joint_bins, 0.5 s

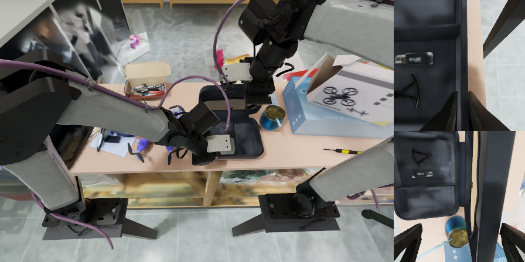R joints 29 88 83 -71 3 -62, 283 -163 206, 24 7 -97, 97 0 24, 85. L joints -62 106 54 -6 14 26, 161 -73 35, 2 -56 -83, -100 2 -4, 10. Camera -87 -1 558, 56 -2 -83, -3 -100 1

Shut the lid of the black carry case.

137 114 109 132 129 137 242 128 128 128 128 128 127 2
